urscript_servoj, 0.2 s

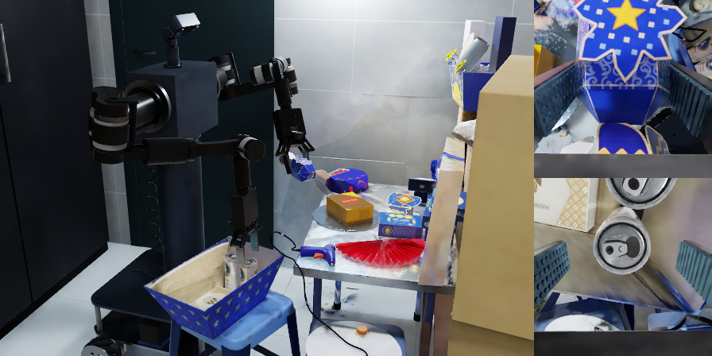R joints -10 36 -104 78 82 -126, 380 -289 23, 8 -2 -100, 6 100 -2, 84. L joints -16 68 -101 -89 70 -44, 442 9 208, 33 -34 -88, -62 -78 7, 66. Camera 942 -1678 822, -32 88 -34, 94 34 0
servoj([-0.1774, 0.6341, -1.8133, 1.3600, 1.4289, -2.1927]) # right
rq_move(0) # right
servoj([-0.2720, 1.1797, -1.7580, -1.5604, 1.2134, -0.7636]) # left
rq_move(57) # left

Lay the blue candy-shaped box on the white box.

servoj([-0.3090, 1.2087, -1.7943, -1.6118, 1.1440, -0.6198]) # left
rq_move(62) # left
